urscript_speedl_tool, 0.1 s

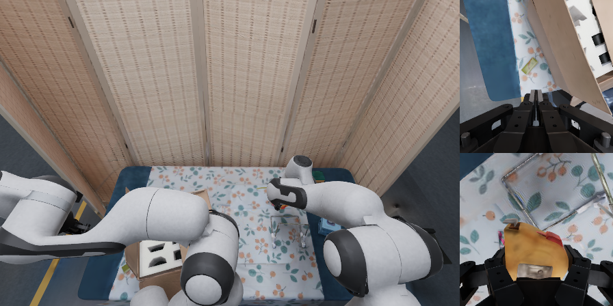R 254 975 576, -7 100 5, -56 0 -83, 63. L -457 735 315, 15 98 10, 98 -13 -15, 1. Camera 1132, 1 74 68, 100 -1 0

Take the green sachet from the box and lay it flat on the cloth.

speedl(in_tool([0.000, 0.000, 0.000, 0.00, 0.00, 0.00]), a=5) # right
rq_move(105) # right
speedl(in_tool([-0.082, -0.128, 0.288, -0.16, 0.31, 0.72]), a=5) # left
rq_move(255) # left
